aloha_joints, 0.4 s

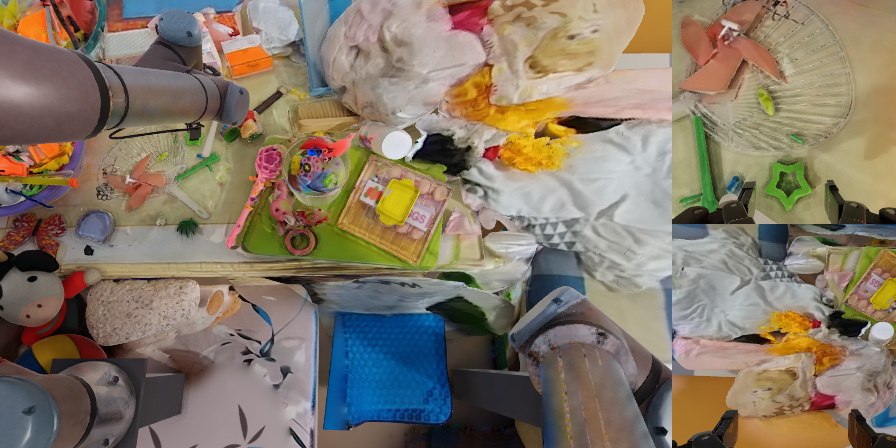R joints 45 -127 110 -95 -71 -41, 376 -478 634, 49 -2 -87, -1 100 -2, 87. L joints 69 -40 93 -133 -78 48, 634 372 53, -10 25 -96, 94 35 -1, 58. Camera 80 4 958, 31 0 -95, 0 -100 0
[1.198, -0.695, 1.628, -2.315, -1.366, 0.840, 0.67, 0.793, -2.214, 1.913, -1.657, -1.231, -0.720, 0.99]

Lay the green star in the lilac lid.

[1.199, -0.681, 1.635, -2.346, -1.363, 0.839, 0.73, 0.793, -2.214, 1.913, -1.657, -1.231, -0.720, 1.00]
